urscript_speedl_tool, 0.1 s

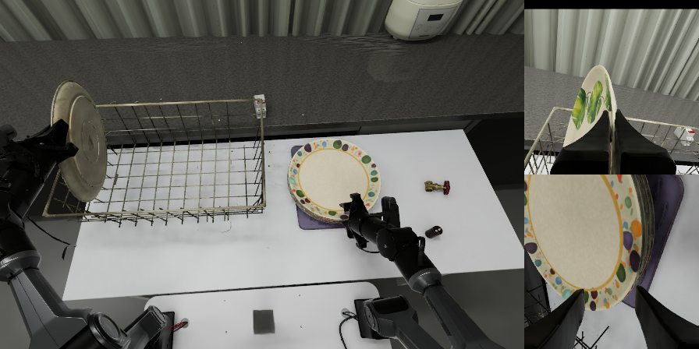R 236 741 266, -18 81 56, 17 59 -79, 46. L -423 454 352, 4 15 99, 98 -22 -1, 4. Camera 865, 0 88 47, 100 0 0

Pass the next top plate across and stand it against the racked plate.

speedl(in_tool([0.015, -0.002, 0.031, 0.00, 0.06, 0.06]), a=5) # right
rq_move(123) # right
speedl(in_tool([-0.024, -0.036, 0.006, 0.08, -0.03, -0.16]), a=5) # left
rq_move(255) # left
